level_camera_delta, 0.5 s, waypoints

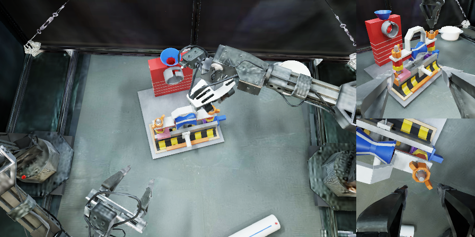R 95 752 327, 2 100 -2, 80 0 60, 36. L -97 733 127, 50 7 86, 87 -4 -50, 59. Camera 943, 0 93 36, 100 0 0

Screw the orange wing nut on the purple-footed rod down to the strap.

R498497502499371503501 L500500500500500500501
